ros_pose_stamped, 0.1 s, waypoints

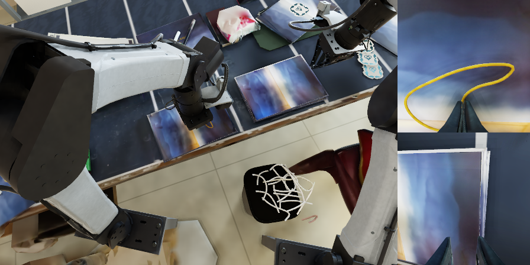R 484 -201 56, -2 30 -95, 48 -83 -27, 22. L 292 102 16, 0 0 -100, -80 -59 0, 2. Camera 58 1 562, 34 15 -93, 17 -98 -9
right_pose: {position: {x: 0.4843, y: -0.2008, z: 0.0562}, orientation: {x: -0.957, y: -0.246, z: -0.025, w: 0.149}}
right_gripper: {position: 0.0220}
left_pose: {position: {x: 0.2923, y: 0.1024, z: 0.0160}, orientation: {x: -0.893, y: 0.450, z: 0.002, w: 0.000}}
left_gripper: {position: 0.0018}

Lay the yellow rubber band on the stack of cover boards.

right_pose: {position: {x: 0.4841, y: -0.2005, z: 0.0556}, orientation: {x: -0.958, y: -0.245, z: -0.028, w: 0.149}}
right_gripper: {position: 0.0212}
left_pose: {position: {x: 0.2917, y: 0.1026, z: 0.0478}, orientation: {x: -0.893, y: 0.450, z: 0.003, w: 0.001}}
left_gripper: {position: 0.0000}
